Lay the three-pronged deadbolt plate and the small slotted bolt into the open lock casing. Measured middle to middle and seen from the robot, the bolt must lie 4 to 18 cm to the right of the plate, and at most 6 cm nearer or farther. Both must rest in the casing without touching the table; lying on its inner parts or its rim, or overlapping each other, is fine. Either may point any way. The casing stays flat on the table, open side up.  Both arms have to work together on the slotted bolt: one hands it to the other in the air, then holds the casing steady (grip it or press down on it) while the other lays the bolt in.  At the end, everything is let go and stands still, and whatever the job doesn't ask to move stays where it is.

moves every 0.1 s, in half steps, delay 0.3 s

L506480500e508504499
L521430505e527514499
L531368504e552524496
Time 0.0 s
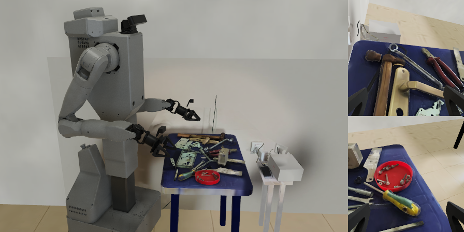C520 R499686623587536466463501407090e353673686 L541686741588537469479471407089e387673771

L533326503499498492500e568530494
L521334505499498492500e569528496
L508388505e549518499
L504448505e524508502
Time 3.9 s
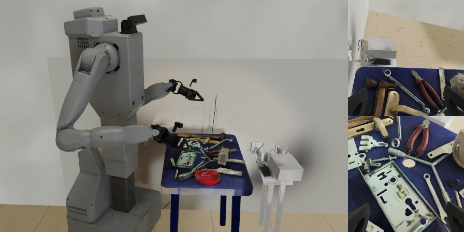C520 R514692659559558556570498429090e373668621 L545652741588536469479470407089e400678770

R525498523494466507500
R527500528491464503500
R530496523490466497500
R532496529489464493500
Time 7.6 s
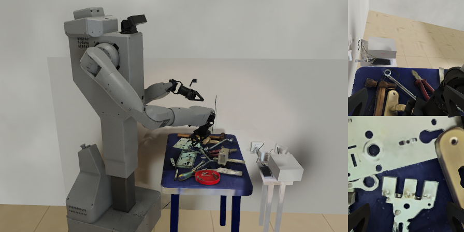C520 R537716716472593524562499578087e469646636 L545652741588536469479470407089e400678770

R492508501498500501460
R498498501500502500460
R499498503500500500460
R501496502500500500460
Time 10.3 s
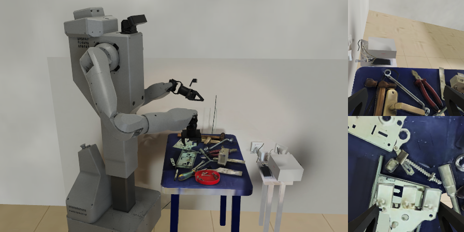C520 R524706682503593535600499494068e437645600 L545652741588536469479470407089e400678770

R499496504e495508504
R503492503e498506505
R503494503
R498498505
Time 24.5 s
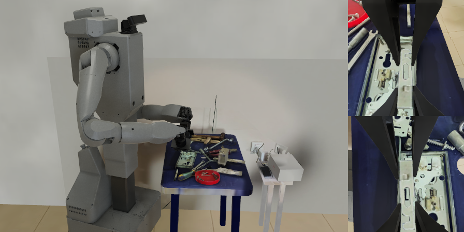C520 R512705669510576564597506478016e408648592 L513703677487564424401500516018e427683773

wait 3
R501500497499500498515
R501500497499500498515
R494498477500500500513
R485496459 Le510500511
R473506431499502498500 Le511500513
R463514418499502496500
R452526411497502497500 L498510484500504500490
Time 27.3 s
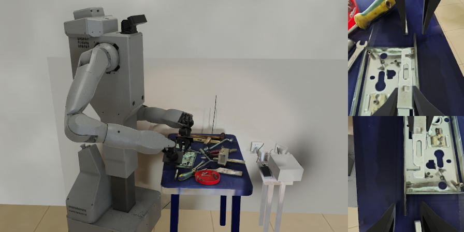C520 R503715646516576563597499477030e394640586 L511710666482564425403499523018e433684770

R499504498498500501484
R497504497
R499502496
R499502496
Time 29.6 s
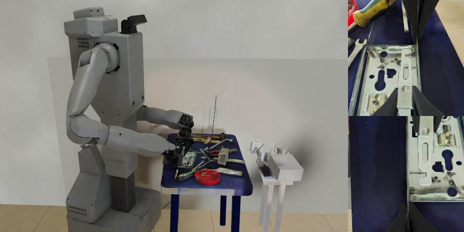C520 R502718647515576563597500477004e394642587 L512714666482564425403500523017e433684770

L498502501500500500508e507500512
L501502504
hold
hold
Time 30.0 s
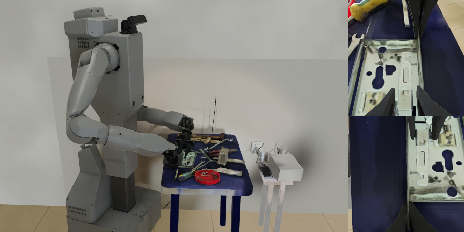C520 R502718647515576563597500477004e394642587 L512715666482563425403499523026e433684770

hold
R500500500500500500514 L502482506
R500500500500500500511 L502460510
R499494498500500500519 L505452513500480500500
R500488500503502501510 L508460516497460499500
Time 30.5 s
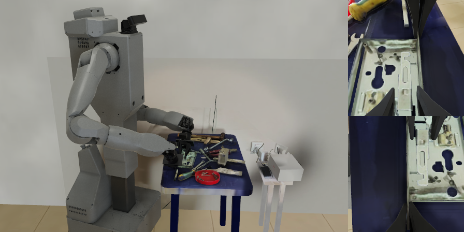C520 R502718647515576563597499477005e394642587 L512715666482564425403499523026e433684771

R496468484503502501506 L499470522496450501500
R492450473 L478474515494450507500e394490490
R492440460 L483474511496456506500e411488490
R495462470e486476484 L490482508496476501500e460494508
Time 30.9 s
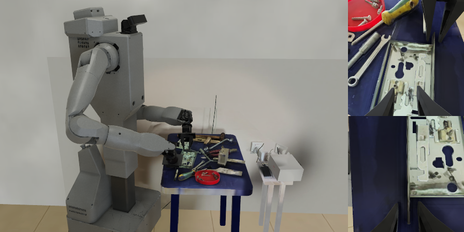C520 R501717646515577562597500477023e393640586 L518705671502564423400503499026e426683771

R494462472 L496484508496478501500
R497474491e493486492 L503488508498484501500e484498510
R495474491 L496490508500486500500
R500484494e496492495 L492496501501494502500e498500518
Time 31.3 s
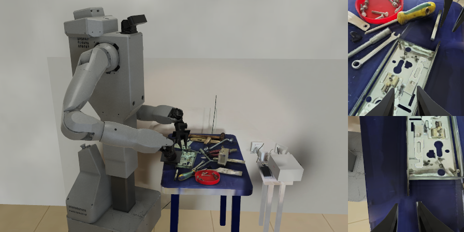C520 R500709638516577562597499476023e390635582 L515702672518562423403500477026e413682771

R498478490 L496498508501490502500
R501482496 L498496505498494501500
R500486500 L499498503
R503492503 L496502499
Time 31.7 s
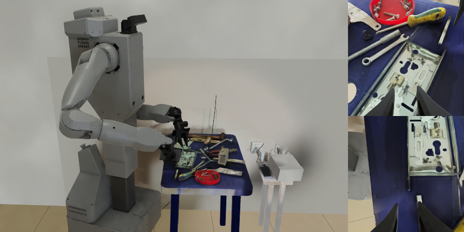C520 R499706636515577562597500476023e389633581 L515700673523562425405499470026e412681772

R502494506
R503494508
R502494506
R504494505
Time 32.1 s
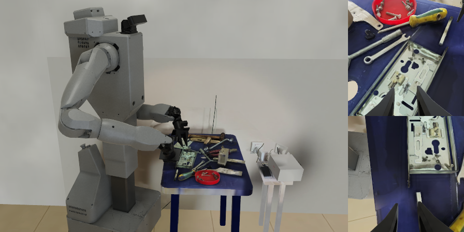C520 R498705635515577562597500476023e389632580 L515700674525561425405499468026e411681772

R503494508
R503494508
R504494505
R502494506
R502494506
R504494505
R502494506
R502494506
R502494506
R502494506
R504494505
R504494505
R503496503
R503496501
R503496501
R503496501
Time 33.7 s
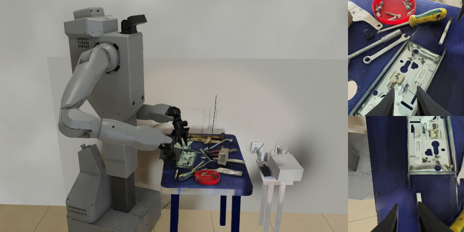C520 R498705636515577562597500476023e389632580 L515700674525561425405499468026e411681772

done
